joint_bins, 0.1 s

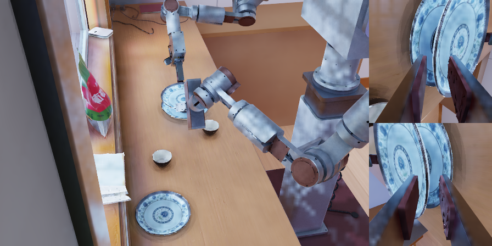R joints 119 -57 -96 -70 81 100 2, 426 -337 72, 0 74 -67, 1 -67 -74, 18. L joints -113 -101 149 -81 -41 59 -54, 427 -134 76, -2 -75 -66, -2 -66 75, 18. Camera 633 935 867, -14 -77 -62, -98 17 0

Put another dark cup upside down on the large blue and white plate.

130 129 130 126 131 133 132 56 125 132 128 120 126 133 127 54
